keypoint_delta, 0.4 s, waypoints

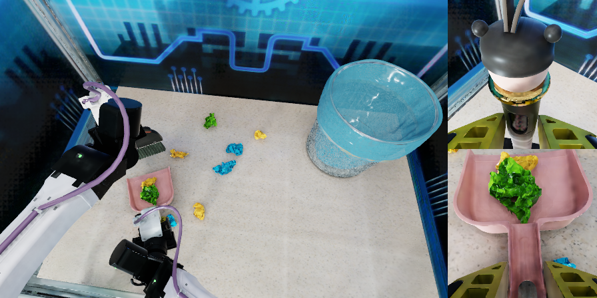R -205 729 129, -23 63 74, 96 2 28, 25. L -268 495 335, -41 49 77, 88 -2 48, 23. Camera 763, -1 89 45, 100 1 0

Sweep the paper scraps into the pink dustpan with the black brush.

R497469498495489503445488495 L468507516452493481494490499
